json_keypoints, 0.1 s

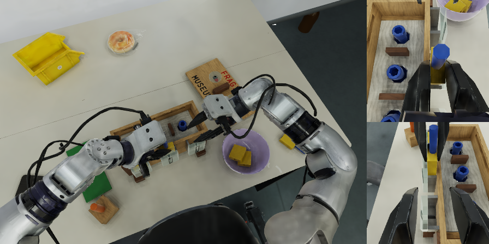R 274 -90 166, -5 86 -50, 100 6 0, 34. L 270 -13 145, 6 -75 -66, -100 -5 -3, 14. Camera 82 8 688, 40 -14 -91, -34 -94 0
{"right": {"points": [279.8, -193.5, 225.9, 247.0, -91.5, 165.6, 300.5, -88.2, 165.8]}, "left": {"points": [262.7, 76.5, 224.2, 252.7, -14.0, 144.3, 286.4, -12.3, 145.3]}}

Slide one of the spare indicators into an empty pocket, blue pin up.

{"right": {"points": [279.9, -193.5, 225.8, 246.6, -91.5, 165.6, 300.9, -88.2, 165.8]}, "left": {"points": [262.6, 72.8, 217.4, 258.8, -14.4, 134.5, 278.8, -13.2, 134.8]}}
